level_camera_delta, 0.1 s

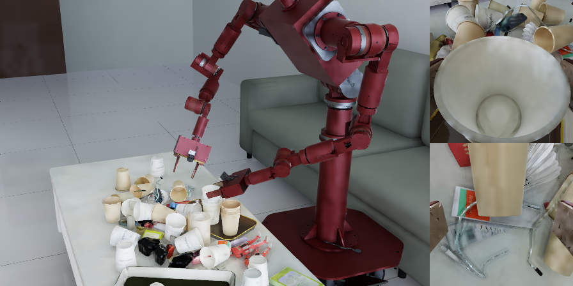R -130 851 1970, -34 88 -33, -92 -39 -8, 74. L -4 820 1727, -85 43 31, 33 -3 94, 71. Camera 955, 0 34 94, 100 0 0

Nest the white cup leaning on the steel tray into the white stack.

R503500498499500499500 L499500500500500501503
